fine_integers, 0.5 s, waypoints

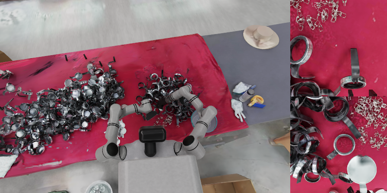R 394 -88 192, 5 56 -83, -100 8 0, 11. L 399 50 103, 28 14 -95, -54 84 -3, 36. Camera -170 31 1421, 47 -2 -88, -6 -100 -1
39401,-8827,19213,-17979,19422,5505,1102,39919,4980,10345,-8020,27111,872,3593

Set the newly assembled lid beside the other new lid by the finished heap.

39404,-8832,19197,-17989,19419,5497,0,37248,2899,6007,-7883,26924,1497,3560
